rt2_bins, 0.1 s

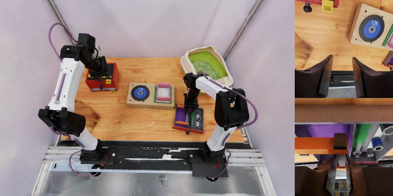R 245 -218 60, -18 2 -98, -18 -98 1, 14. L 347 254 272, 43 -11 -90, 18 -96 20, 39. Camera -115 11 854, 50 2 -86, 2 -100 -2

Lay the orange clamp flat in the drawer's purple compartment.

0 128 128 128 128 128 128 255 128 128 128 128 128 128 137
